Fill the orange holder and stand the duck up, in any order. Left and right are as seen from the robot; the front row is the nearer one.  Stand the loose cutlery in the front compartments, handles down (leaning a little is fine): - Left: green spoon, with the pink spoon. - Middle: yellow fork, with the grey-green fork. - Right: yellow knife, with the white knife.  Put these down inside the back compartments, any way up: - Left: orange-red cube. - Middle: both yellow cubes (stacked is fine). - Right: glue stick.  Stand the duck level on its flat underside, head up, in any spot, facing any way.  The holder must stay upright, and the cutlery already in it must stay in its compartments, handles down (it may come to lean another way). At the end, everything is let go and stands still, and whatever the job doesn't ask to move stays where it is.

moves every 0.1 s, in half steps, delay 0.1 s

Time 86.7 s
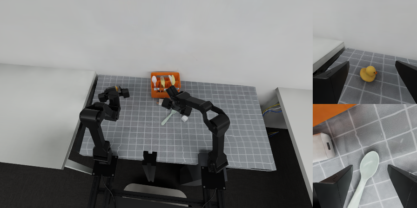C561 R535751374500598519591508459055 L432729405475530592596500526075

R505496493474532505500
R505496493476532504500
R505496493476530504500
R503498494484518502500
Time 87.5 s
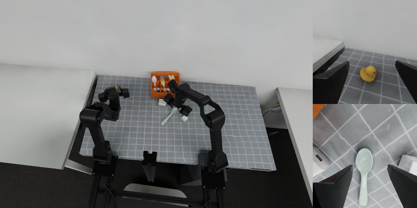C561 R536750373499600499577500437055 L432729405475530592596500526075

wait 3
R494506503508502495500
R488514503513506489500
R486522503513506489500
R490526503509504493500
R494530503505502493500
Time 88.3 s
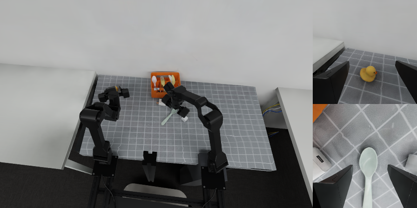C561 R534755374506600508576500435055 L432729405475530592596500526075

R498520502504502496491
R500512500502502500491
R500506500
hold
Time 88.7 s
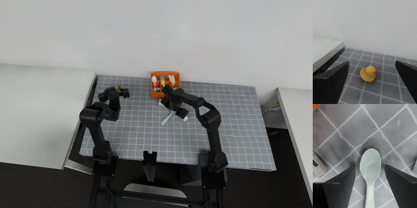C561 R534757374507599509575500434047 L432729405475530592596500526075

R500498500500500500476
R502500500500500500477
R500500498500500500490
R500500498500500500494
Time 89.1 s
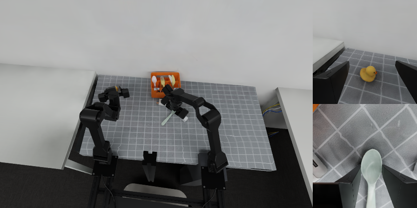C561 R533757374507599509575501434029 L432729405475530592596500526075

R500500498500500500494
R500500500500500498494
R500464498500500500504
R502426498
R498394502502498502500
R498382504502496502500
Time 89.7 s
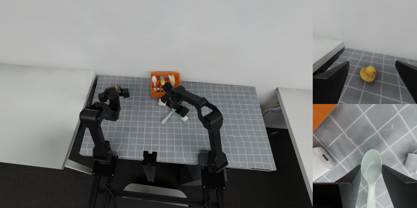C561 R533745374507599509576501434029 L432729405475529592596500526075

R482398522513486505500
R470416537521476508500
R463432548527470509500
R463438550527470509500
